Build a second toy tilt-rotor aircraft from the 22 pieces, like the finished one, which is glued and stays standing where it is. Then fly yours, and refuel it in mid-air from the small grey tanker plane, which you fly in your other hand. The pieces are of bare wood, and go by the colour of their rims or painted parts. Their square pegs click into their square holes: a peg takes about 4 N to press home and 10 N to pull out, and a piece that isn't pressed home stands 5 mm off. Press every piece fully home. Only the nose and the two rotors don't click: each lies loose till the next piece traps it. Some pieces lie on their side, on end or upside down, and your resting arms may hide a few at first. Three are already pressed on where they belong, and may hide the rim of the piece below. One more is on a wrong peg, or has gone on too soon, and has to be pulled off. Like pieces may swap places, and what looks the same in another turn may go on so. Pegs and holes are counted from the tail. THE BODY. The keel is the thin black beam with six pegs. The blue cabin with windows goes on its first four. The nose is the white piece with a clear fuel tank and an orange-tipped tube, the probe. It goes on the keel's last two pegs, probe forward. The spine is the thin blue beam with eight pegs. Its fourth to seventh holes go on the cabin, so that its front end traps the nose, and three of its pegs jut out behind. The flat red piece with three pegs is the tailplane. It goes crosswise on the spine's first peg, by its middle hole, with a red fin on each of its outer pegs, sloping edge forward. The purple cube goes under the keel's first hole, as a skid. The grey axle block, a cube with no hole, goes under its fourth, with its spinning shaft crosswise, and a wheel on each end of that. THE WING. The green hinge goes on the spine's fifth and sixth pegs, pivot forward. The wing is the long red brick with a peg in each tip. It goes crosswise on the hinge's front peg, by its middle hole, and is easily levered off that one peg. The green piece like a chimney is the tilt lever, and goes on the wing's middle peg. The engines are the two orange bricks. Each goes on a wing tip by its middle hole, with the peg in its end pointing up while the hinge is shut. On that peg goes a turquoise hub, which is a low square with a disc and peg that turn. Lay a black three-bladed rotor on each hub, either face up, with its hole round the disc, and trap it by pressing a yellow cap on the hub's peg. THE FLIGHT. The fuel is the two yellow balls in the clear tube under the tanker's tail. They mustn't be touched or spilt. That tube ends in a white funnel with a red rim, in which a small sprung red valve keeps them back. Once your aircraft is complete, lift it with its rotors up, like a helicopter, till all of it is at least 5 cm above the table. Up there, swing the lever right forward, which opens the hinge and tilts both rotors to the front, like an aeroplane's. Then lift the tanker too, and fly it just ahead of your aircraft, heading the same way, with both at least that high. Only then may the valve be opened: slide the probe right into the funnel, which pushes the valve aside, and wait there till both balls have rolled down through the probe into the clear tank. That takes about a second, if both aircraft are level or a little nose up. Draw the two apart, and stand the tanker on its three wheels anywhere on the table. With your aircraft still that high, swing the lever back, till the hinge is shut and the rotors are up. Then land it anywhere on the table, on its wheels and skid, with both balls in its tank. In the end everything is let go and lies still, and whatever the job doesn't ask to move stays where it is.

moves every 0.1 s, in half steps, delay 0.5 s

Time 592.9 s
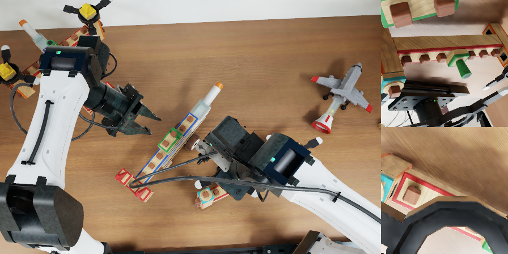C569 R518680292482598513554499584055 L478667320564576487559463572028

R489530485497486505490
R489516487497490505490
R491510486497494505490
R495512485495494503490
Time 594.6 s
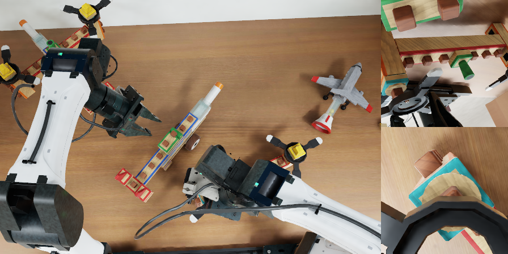C569 R513692285476597506525500597055 L478668319564576486559463572028

R471504508
R478510507
R486516505499504496490
R493518504499506498490
R494520507499506498490
R496514507500506498490
R494508509502506500490
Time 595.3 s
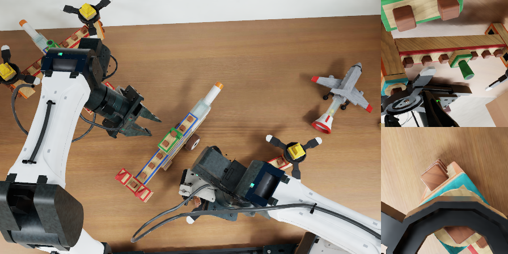C569 R510693284475597506523500597055 L478668319564576486559463572028

R496504507
R501504506
R503504505
R501504504
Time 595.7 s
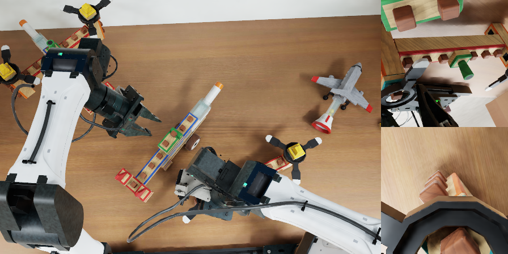C569 R509695285475597506523500597055 L478668319564576486559463572028

R501504504
R501504504
R501504504
R501504504
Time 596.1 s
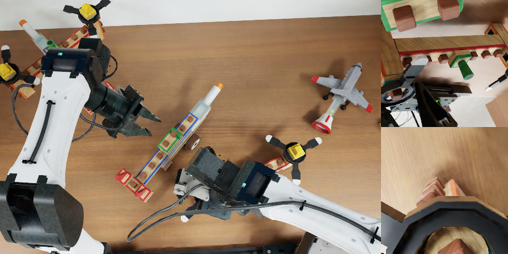C569 R508695285474596507524500597055 L478668319564576486559463572028

R501502504
R501500504
hold
hold
R501502502500500498490
